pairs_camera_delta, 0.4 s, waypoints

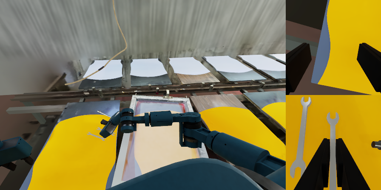R -243 222 784, -58 47 67, 36 -60 72, 7. L -542 311 552, 0 77 64, 93 -23 27, 58. Base. Head -20 40. Camera 698, 0 -77 -64

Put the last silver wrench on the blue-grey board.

R: position x=-1 y=+5 z=+2 rotation rx=+0.2 ry=-0.2 rz=-0.1 grip=+19 | L: rotation rx=+0.0 ry=-0.1 rz=+0.0 grip=+1
